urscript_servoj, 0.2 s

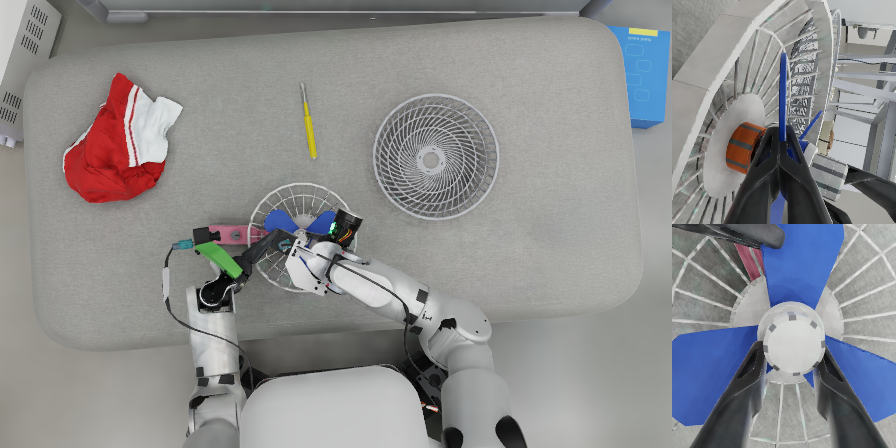R joints -44 -12 55 4 28 1 66, 289 24 100, 37 38 -85, 84 -53 13, 21. L joints -15 3 1 14 -79 4 49, 307 80 82, 62 -71 -33, 22 -26 94, 2. Camera 259 -16 1167, 5 -1 -100, -12 -99 1
servoj([-0.7741, -0.2092, 0.9590, 0.0614, 0.4902, 0.0259, 1.1454]) # right
rq_move(126) # right
servoj([-0.2584, 0.0601, 0.0093, 0.2357, -1.3788, 0.0726, 0.8502]) # left
rq_move(242) # left

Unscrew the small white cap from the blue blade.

servoj([-0.6724, -0.0936, 0.9367, 0.0288, 0.2881, -0.4128, 1.2202]) # right
rq_move(196) # right
servoj([-0.2572, 0.0596, 0.0082, 0.2361, -1.3799, 0.0731, 0.8534]) # left
rq_move(255) # left
